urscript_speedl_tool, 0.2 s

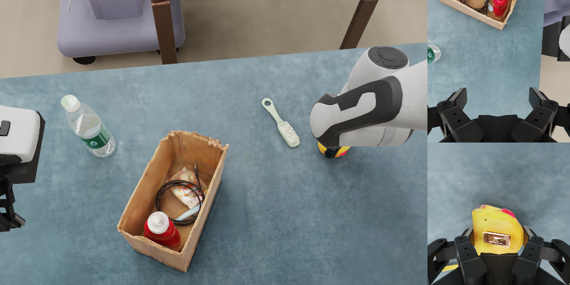R 308 838 455, -1 100 1, -52 0 -85, 61. L -302 559 211, -1 100 -3, 8 -3 -100, 85. Camera 866, 0 88 48, 100 0 0

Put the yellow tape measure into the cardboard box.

speedl(in_tool([-0.082, 0.107, -0.200, 0.00, -0.01, 0.05]), a=5) # right
rq_move(193) # right
speedl(in_tool([0.000, 0.000, 0.000, 0.00, 0.00, 0.00]), a=5) # left
rq_move(0) # left
